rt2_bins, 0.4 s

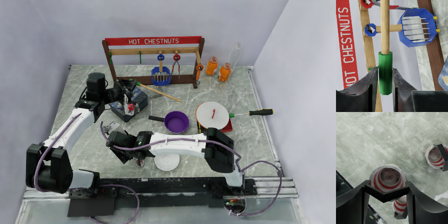R 137 170 106, 38 46 -80, 76 -65 -1, 39. L 385 130 260, 50 -81 -29, -31 15 -94, 15. Camera -175 17 953, 52 -4 -85, -2 -100 3

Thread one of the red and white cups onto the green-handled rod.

0 126 94 146 121 123 146 181 137 100 130 127 126 105 255
